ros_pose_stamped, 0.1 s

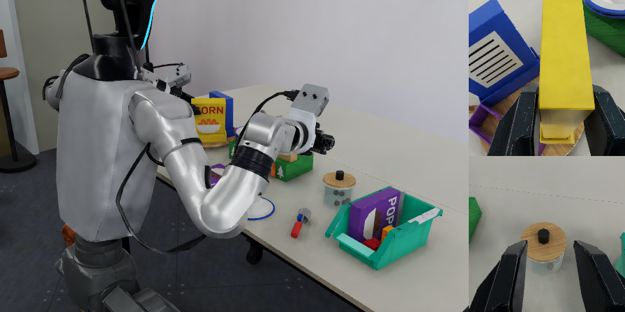R 286 -239 172, 92 13 -38, 14 -99 -2, 30. L 334 209 115, 77 -38 -52, -58 -76 -30, 24. Camera -430 -789 526, 61 68 -40, 75 -67 0
right_pose: {position: {x: 0.2864, y: -0.2393, z: 0.1716}, orientation: {x: -0.829, y: -0.052, z: -0.555, w: 0.045}}
right_gripper: {position: 0.0302}
left_pose: {position: {x: 0.3336, y: 0.2085, z: 0.1150}, orientation: {x: 0.800, y: -0.346, z: 0.490, w: 0.024}}
left_gripper: {position: 0.0240}

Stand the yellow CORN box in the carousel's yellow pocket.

right_pose: {position: {x: 0.2864, y: -0.2391, z: 0.1716}, orientation: {x: -0.829, y: -0.052, z: -0.556, w: 0.046}}
right_gripper: {position: 0.0304}
left_pose: {position: {x: 0.3342, y: 0.2091, z: 0.1167}, orientation: {x: 0.800, y: -0.337, z: 0.495, w: 0.032}}
left_gripper: {position: 0.0000}
